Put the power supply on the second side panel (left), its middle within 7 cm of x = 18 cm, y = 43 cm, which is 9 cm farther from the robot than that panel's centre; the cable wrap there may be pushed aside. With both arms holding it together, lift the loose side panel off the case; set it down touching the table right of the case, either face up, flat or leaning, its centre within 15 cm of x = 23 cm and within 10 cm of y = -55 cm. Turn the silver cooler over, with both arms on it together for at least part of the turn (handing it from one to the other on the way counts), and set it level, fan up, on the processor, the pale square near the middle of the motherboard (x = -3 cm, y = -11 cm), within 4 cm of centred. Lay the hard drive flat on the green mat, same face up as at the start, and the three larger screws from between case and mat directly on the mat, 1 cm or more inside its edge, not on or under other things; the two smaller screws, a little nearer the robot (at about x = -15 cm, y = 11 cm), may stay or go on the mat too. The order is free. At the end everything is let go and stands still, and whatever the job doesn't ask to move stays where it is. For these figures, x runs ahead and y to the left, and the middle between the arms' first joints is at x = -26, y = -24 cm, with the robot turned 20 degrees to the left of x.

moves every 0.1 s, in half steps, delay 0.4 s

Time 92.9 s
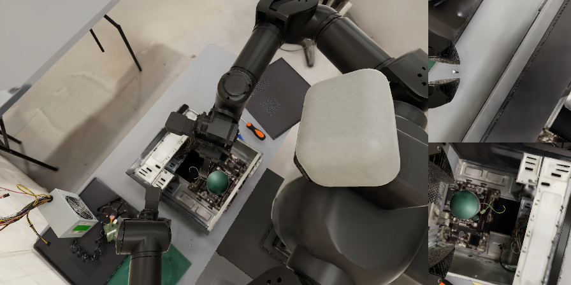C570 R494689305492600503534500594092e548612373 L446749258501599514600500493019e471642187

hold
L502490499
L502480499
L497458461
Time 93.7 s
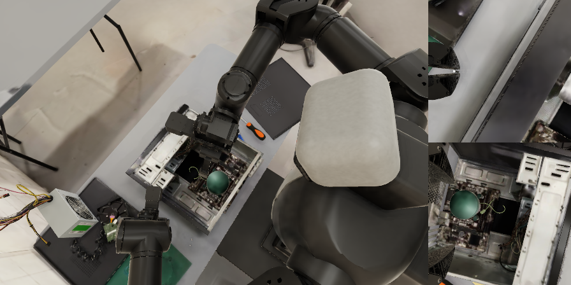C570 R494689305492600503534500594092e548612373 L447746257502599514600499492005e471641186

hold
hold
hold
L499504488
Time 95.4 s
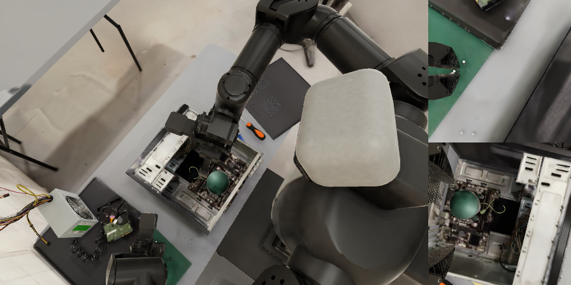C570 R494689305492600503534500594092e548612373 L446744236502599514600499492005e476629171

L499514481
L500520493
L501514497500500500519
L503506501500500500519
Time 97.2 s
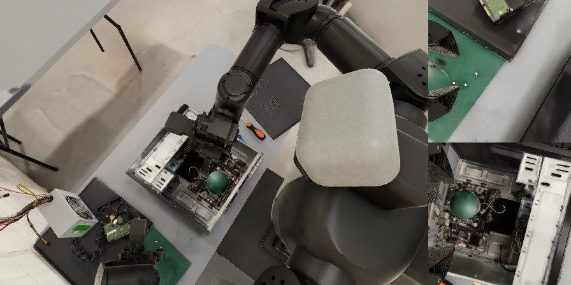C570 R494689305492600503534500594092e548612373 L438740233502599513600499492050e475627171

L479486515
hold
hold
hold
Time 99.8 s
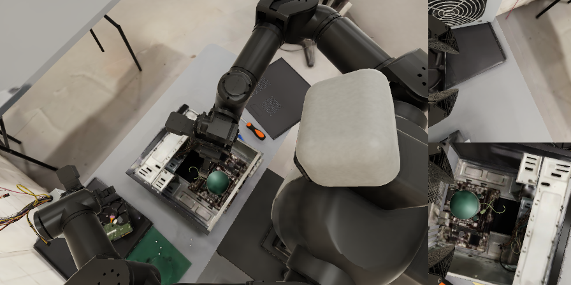C570 R494689305492600503534500594092e548612373 L389734282484594530587500548056e459632225

L497524499500500500495
L501532497500500500495
L501534494
L498534494
L501524497
L503524498
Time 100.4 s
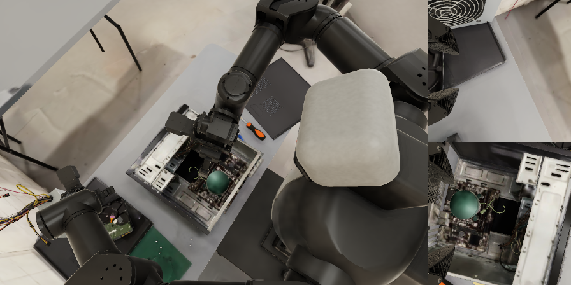C570 R494689305492600503534500594092e548612373 L388737282483594531587500548053e460633227

L502526496
L505534494
L504524495
L508514487
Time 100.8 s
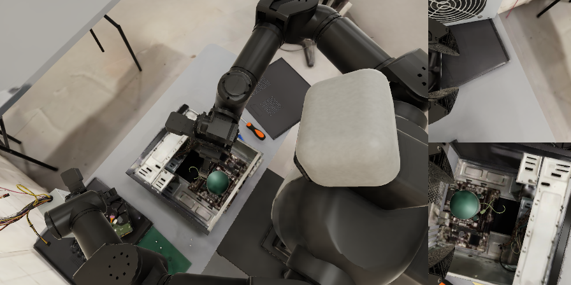C570 R494689305492600503534500594092e548612373 L388742282483594531587500548051e461637231

L511506478
L511504478
L513502476
L517500479499500498500
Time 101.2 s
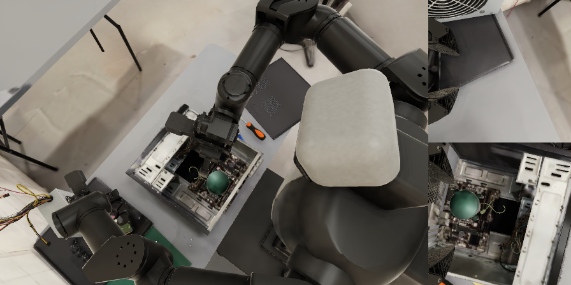C570 R494689305492600503534500594092e548612373 L388746281484594531588500548051e463639233

L513502476
L513504476
L517506471
L516506470
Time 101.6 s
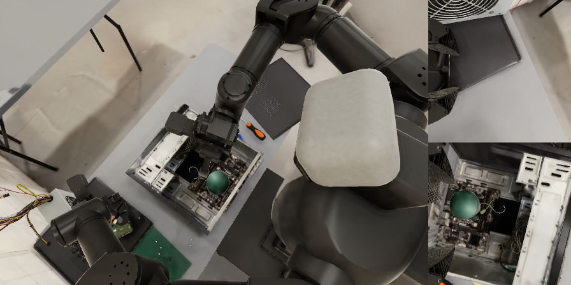C570 R494689305492600503534500594092e548612373 L390747277483594530587500548051e461638225

L516508470496500498500
L517506471
L515506473
L516508467
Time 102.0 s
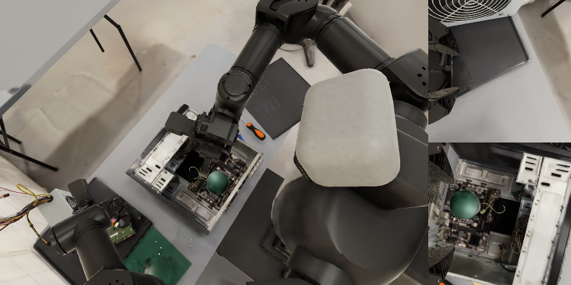C570 R494689305492600503534500594092e548612373 L392747273484594530587500548051e461637218

L517506469496498498500
L517506471
L515504473
L517504471
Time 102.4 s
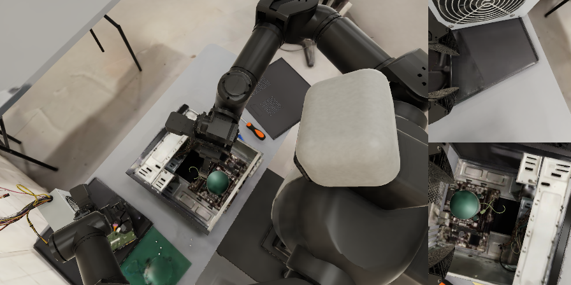C570 R494689305492600503534500594092e548612373 L395747269484594529588500548051e461637213

L514504471
L515504473
L517504471496500498500
L517504471
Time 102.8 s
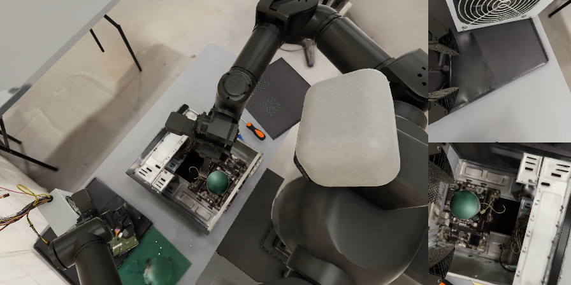C570 R494689305492600503534500594092e548612373 L397747264484595528587500549051e461636208

L517504471
L517504469
L516506470
L516506470
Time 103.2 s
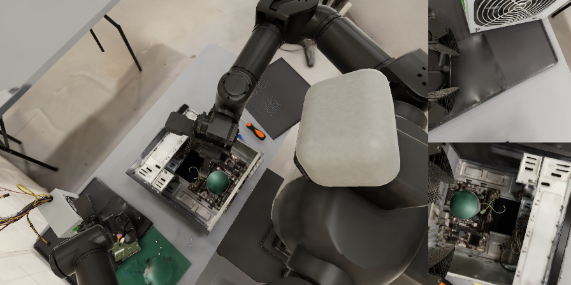C570 R494689305492600503534500594092e548612373 L400747260485595528587500549051e462635203

L516504470
L516506470496500498500
L517506471
L518504470
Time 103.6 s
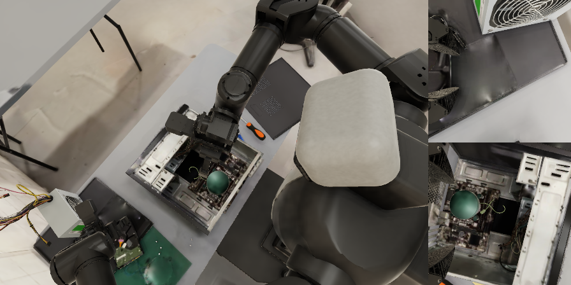C570 R494689305492600503534500594092e548612373 L402747255485595527587500549051e463634198

L516504470
L517506469
L518506470496500498500
L517506471
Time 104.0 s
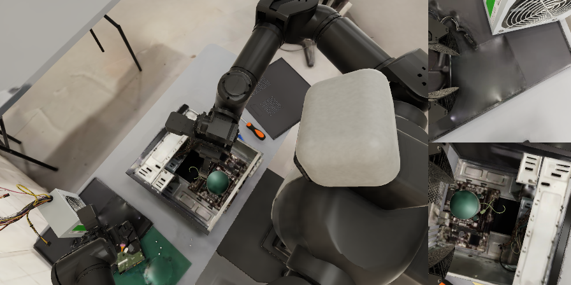C570 R494689305492600503534500594092e548612373 L405747251485595526587500549051e464633194

L517504471
L517504469
L517506469
L517506469492500496500
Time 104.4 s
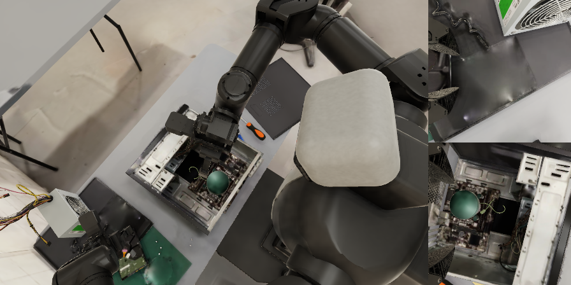C570 R494689305492600503534500594092e548612373 L407747247486596526587500549051e465632190

L520504469489500495500
L516502474491500494500
L516502474490500492500
L516504467487500492500
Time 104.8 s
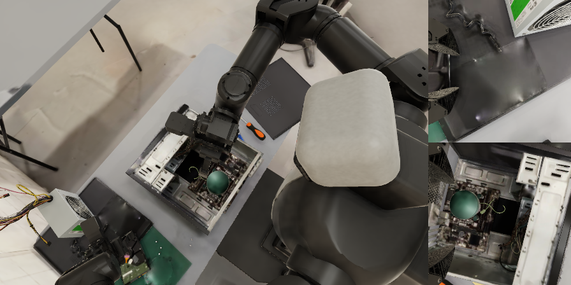C570 R494689305492600503534500594092e548612373 L409747242486596524587500549051e466631187

L515504473488500494500
L516504470487500495500
L517504469485500493500
L516504470487500492500
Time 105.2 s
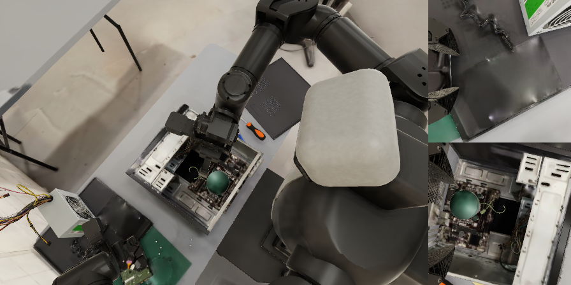C570 R494689305492600503534500594092e548612373 L412747237491598518587499549051e466630187

L515504473488500494500
L516504467485500493500
L516504470485500493500
L516504470488500494500
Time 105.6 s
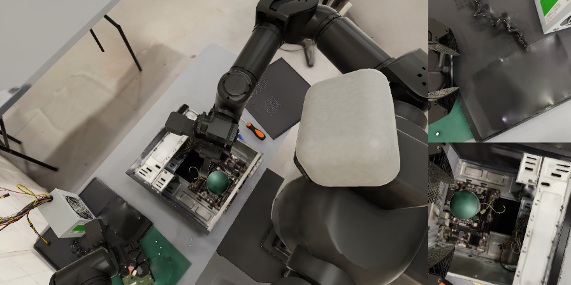C570 R494689305492600503534500594092e548612373 L415747232495599510587500549051e465629188

L517502469489500495500
L516502470489500495500
L516504470495500496500
L516506470
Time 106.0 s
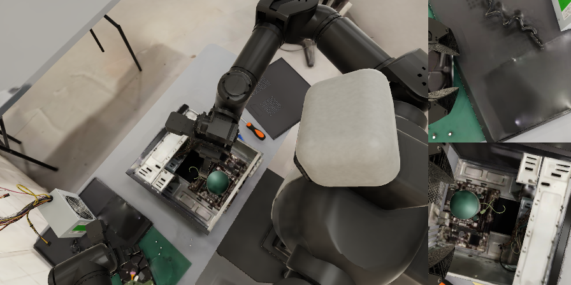C570 R494689305492600503534500594092e548612373 L417748228499600502587500549051e464630191

L516506467
L513500474
L509492484
L506446491
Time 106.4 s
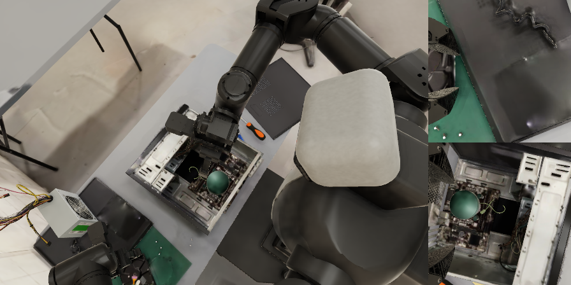C570 R494689305492600503534500594092e548612373 L419748224501600499588500548051e464629190

L502404496
L491428504
L491474508
hold
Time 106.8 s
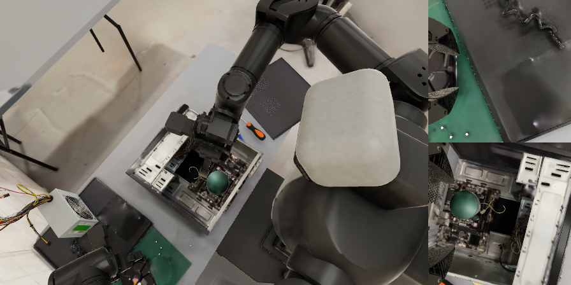C570 R494689305492600503534500594092e548612373 L421745221502600497587499549051e465628188

hold
hold
hold
hold
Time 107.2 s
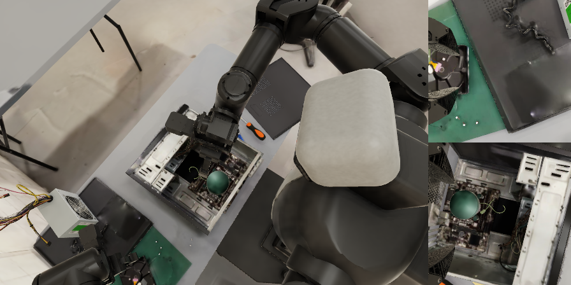C570 R494689305492600503534500594092e548612373 L421735221502600497587500549051e465623185

hold
hold
hold
hold
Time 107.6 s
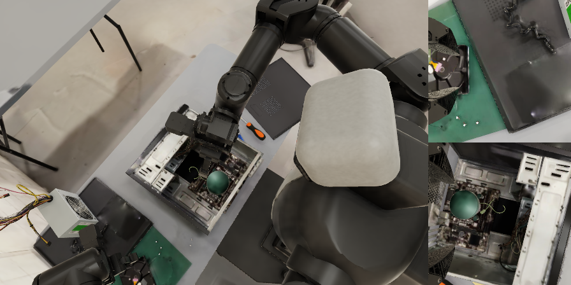C570 R494689305492600503534500594092e548612373 L421735221502600497587499549051e465623185

hold
hold
hold
hold
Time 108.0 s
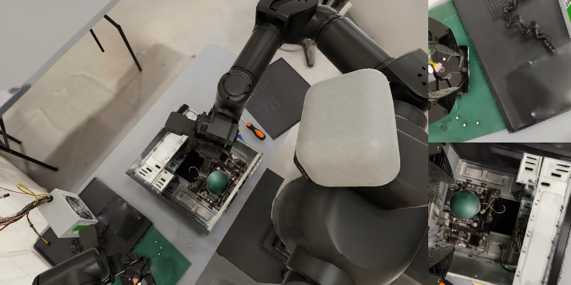C570 R494689305492600503534500594092e548612373 L421735221502600497587499549051e465623185

hold
hold
hold
hold
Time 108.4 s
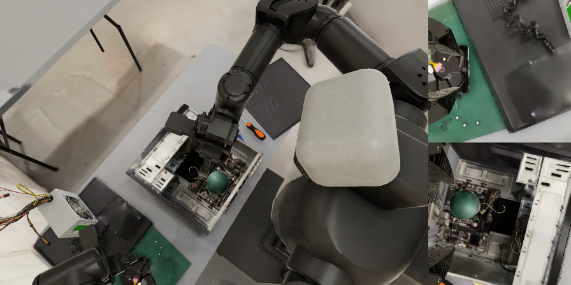C570 R494689305492600503534500594092e548612373 L421735221502600497587499549051e465623185

done
